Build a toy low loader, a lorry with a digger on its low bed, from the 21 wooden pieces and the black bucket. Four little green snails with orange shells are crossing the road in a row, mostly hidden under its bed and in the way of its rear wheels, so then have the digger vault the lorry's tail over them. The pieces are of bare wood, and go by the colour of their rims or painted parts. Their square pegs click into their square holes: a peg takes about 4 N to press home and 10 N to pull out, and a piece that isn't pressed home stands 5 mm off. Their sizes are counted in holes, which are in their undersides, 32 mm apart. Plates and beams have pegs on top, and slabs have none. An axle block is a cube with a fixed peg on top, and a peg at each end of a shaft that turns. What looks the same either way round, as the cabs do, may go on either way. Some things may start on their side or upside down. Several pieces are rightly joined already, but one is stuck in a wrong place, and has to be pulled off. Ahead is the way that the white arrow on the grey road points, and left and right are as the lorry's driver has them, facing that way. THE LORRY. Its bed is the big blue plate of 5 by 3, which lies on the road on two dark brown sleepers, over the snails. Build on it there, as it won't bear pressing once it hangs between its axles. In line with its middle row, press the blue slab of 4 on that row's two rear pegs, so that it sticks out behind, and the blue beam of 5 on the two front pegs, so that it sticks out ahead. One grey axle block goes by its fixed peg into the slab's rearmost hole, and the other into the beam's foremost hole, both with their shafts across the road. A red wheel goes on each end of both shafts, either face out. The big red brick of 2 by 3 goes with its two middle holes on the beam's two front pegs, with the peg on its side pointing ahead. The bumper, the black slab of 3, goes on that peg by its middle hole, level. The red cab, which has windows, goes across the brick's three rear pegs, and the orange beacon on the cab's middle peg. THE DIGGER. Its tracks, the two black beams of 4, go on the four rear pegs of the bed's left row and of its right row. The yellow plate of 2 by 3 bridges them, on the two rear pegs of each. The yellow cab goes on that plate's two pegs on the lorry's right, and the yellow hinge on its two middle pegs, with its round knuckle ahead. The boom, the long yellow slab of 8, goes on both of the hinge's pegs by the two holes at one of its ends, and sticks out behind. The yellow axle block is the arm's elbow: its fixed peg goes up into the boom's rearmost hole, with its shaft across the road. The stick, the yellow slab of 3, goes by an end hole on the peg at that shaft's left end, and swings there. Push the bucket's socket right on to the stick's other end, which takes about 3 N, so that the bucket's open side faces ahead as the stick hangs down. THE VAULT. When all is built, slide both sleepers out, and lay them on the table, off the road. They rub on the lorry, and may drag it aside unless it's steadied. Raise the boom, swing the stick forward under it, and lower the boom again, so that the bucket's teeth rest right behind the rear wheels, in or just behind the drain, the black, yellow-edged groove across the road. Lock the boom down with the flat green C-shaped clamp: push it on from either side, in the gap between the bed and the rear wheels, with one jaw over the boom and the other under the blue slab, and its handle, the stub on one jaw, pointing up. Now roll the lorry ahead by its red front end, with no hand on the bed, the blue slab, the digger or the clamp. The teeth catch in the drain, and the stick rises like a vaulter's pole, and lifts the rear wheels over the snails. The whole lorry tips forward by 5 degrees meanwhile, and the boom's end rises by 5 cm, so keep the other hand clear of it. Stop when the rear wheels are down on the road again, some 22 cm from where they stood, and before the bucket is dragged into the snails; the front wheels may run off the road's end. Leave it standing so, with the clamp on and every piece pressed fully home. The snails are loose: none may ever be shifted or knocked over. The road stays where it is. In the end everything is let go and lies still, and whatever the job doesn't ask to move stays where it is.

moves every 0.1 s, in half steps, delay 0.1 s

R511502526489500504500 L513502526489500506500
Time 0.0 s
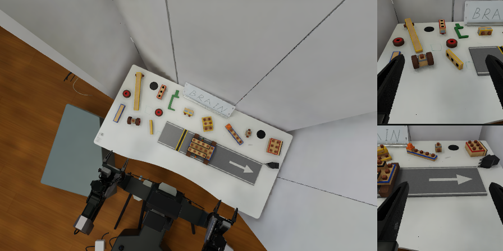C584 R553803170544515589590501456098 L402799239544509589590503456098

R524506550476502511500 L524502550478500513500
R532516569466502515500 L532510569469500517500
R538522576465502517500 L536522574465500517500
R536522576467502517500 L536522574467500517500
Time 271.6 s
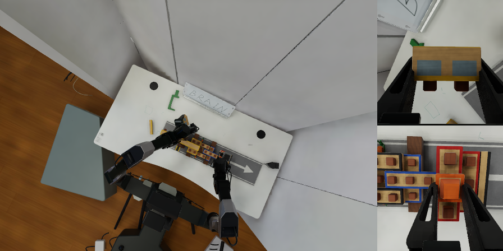C584 R547821232520585548592501460031 L493822291529571564518562424063

R499508494496500501490
R499494504502500500490
R498496502502500500514 L505486487504512511490
R498498500500500500509 L511470473508522521490
R496470493500502500507 L517464464509526523490
R495440487 L520458465510526520490
R497442495 L512472479507516513490
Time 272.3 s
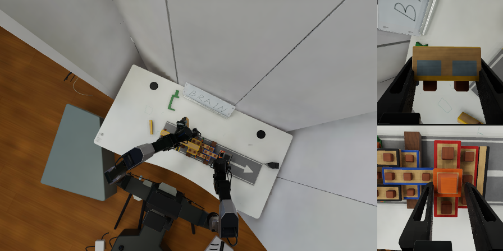C584 R547818229520587545591500459040 L495818286528572564497567426063

R524452497511512492500 L510478478505516513490
R553466487511526483500 L509480474508522519490
R567480486511532482500 L514478467511526522490
R569492490511532482500 L515480462511528522490
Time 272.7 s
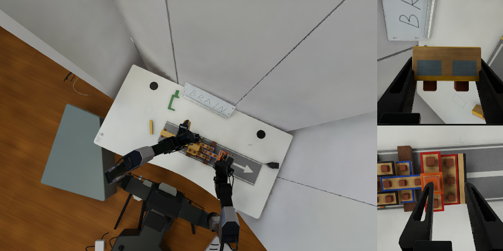C584 R555811229534581548585495447039 L496816281528572563478569431063

R572504492511532482478 L515484462509528523490
R572510492509532482478 L511488465509526523490
R571516490509532482487 L511490465511526522490
R571520490509532482500 L511496465509528525490
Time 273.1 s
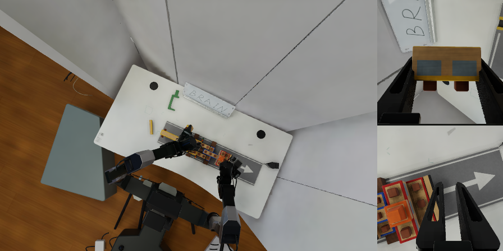C584 R569811227555571544570490429018 L498814274528573563454567442063

R571522490509532482500 L511498463509528525490
R571524490509532482500 L509496465511526522490
R571526490509532482500 L509500463511528522490
R571528490507532482500 L507502464509528525490
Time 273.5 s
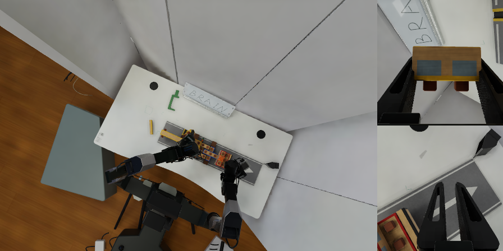C584 R584813226572559535551489415018 L500813268528572563433562459063

R571528490507532482500 L505502464509528525490
R571530490509532484500 L505502464509528525490
R571532490509532484500 L507502464511526524490
R571534490507532482500 L505502464511526524490
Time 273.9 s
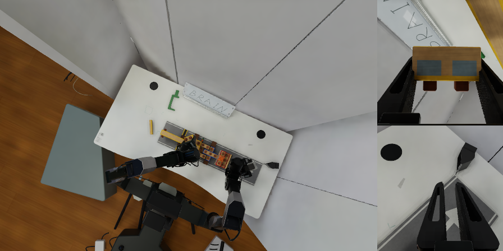C584 R598817224586547522529491405018 L501813261527573563417551477063

R571536490507532482500 L507504464511528522490
R572540492507532484500 L505506464511528522490
R570540494507532484500 L503508465511528524490
R570544494507532484500 L503508465511526524490
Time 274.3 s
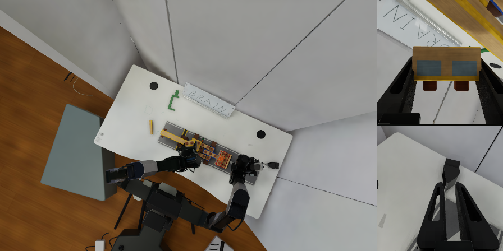C584 R612822221594535504506495400018 L502814255528572563407538498063

R544534497504520489500 L501508477505516515490
R540536496502518491500 L501512477505516515490
R548534494505522487500 L501514473510524520490
R536526497506516491500 L501522467511528524490
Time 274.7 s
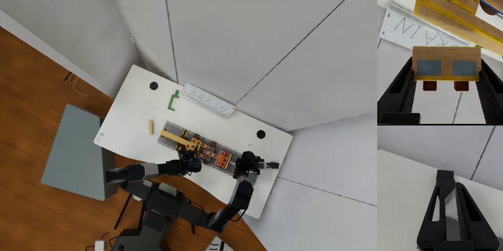C584 R622826220596527491491500400018 L502815250528572564404525513063

R514524497500506498500 L501524463511528524490
R500508502 L501528465511526524490
L499532465511526524490
R498498502 L501538473509520516490
